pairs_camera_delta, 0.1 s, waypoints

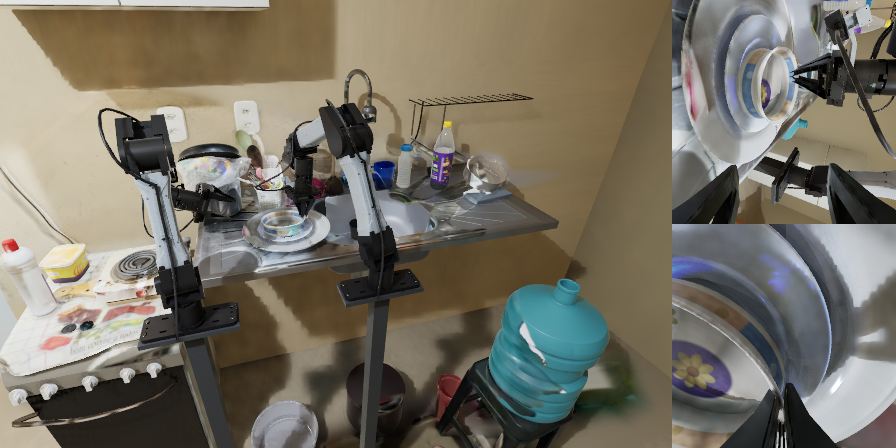R -110 -30 1143, -7 90 43, 83 -19 53, 5. L -317 -45 1026, 86 18 48, 36 -88 -31, 57. Camera 608, 0 -86 -50

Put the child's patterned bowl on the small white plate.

R: position x=+1 y=+3 z=+2 rotation rx=+0.8 ry=-0.2 rz=-0.1 grip=+15 | L: position x=+0 y=+1 z=+0 rotation rx=+0.0 ry=+0.1 rz=+0.2 grip=+1
